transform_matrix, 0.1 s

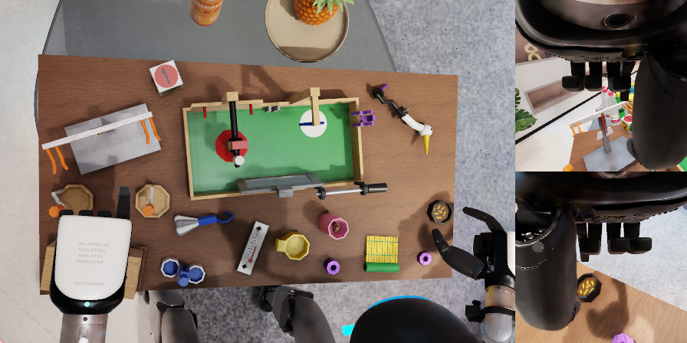R 181 -371 203, 43 26 -86, -57 82 -4, 66, tips -31 -57 209, -31 -139 218, -11 -72 124, 12 -75 124, 33 -86 130. L 222 264 371, 40 -7 -91, 90 -15 41, 62, tips 3 63 203, 4 143 210, 10 76 122, 32 81 120, 54 87 122. Camera 314 189 1016, -4 -18 -98, 3 -98 18
right matrix: -0.701 -0.566 0.433 0.181 -0.507 0.823 0.255 -0.371 -0.501 -0.041 -0.864 0.203; gripper: 0.066; thumb: -0.031 -0.057 0.209; index: -0.031 -0.139 0.218; middle: -0.011 -0.072 0.124; ring: 0.012 -0.075 0.124; little: 0.033 -0.086 0.130
left matrix: 0.165 0.902 0.400 0.222 0.986 -0.149 -0.071 0.264 -0.005 0.406 -0.914 0.371; gripper: 0.062; thumb: 0.003 0.063 0.203; index: 0.004 0.143 0.210; middle: 0.010 0.076 0.122; ring: 0.032 0.081 0.120; little: 0.054 0.087 0.122

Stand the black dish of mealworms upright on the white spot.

right matrix: -0.733 -0.529 0.427 0.182 -0.466 0.848 0.251 -0.376 -0.495 -0.015 -0.869 0.195; gripper: 0.074; thumb: -0.031 -0.056 0.209
left matrix: 0.165 0.901 0.400 0.222 0.986 -0.149 -0.072 0.263 -0.005 0.406 -0.914 0.371; gripper: 0.059; thumb: 0.003 0.062 0.203
